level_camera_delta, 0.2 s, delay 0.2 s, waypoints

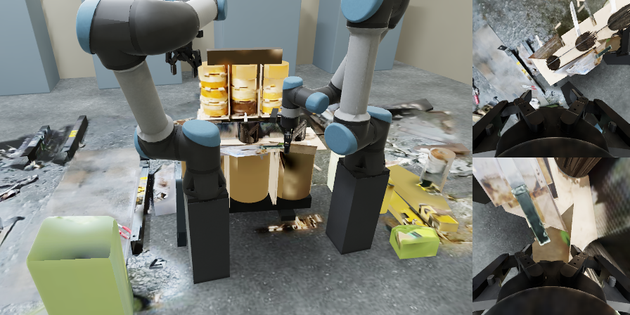R 224 648 1282, 2 100 7, 23 -8 97, 85. L -199 337 1283, -1 100 2, 90 1 -43, 85. Camera 653, 0 48 88, 100 0 0

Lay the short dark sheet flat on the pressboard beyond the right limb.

R499499502499500501495 L500500500
